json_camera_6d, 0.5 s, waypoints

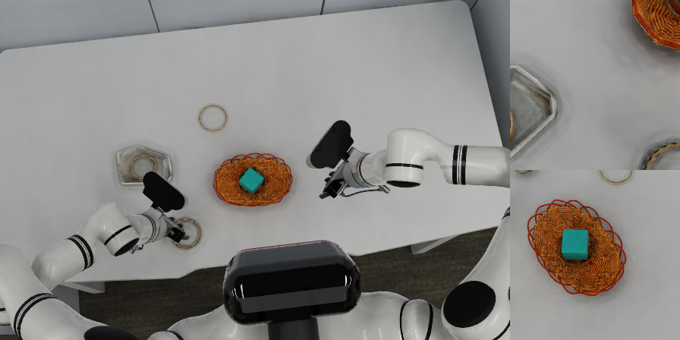R 159 18 1243, -22 9 97, 60 -78 21, 8. L -183 123 1363, 17 5 98, 79 59 -17, 18. Camera 1366, 0 -27 -96
{"right": {"position": [0.159, 0.018, 1.243], "rotation": [-0.772, -0.626, -0.115, 0.598, -0.775, 0.205], "gripper": 0.008}, "left": {"position": [-0.183, 0.123, 1.363], "rotation": [0.590, -0.804, -0.066, 0.788, 0.592, -0.168], "gripper": 0.018}}

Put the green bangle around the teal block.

{"right": {"position": [0.159, 0.018, 1.243], "rotation": [-0.772, -0.625, -0.115, 0.597, -0.775, 0.205], "gripper": 0.007}, "left": {"position": [-0.182, 0.126, 1.368], "rotation": [0.590, -0.805, -0.067, 0.788, 0.592, -0.168], "gripper": 0.019}}
